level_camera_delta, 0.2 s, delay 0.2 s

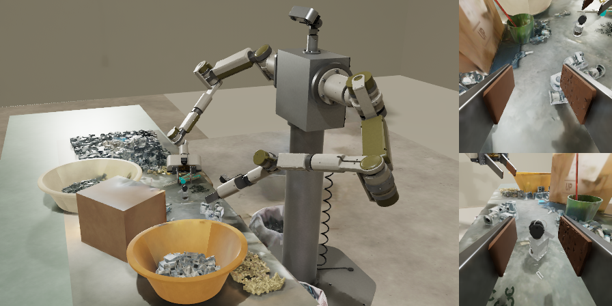R -190 813 1902, 10 18 -98, -100 -1 -10, 45. L -58 761 1617, -71 58 39, 54 10 83, 50. Camera 887, 0 34 94, 100 0 0

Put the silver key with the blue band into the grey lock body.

R495472535500500500501 L500500500500500500501
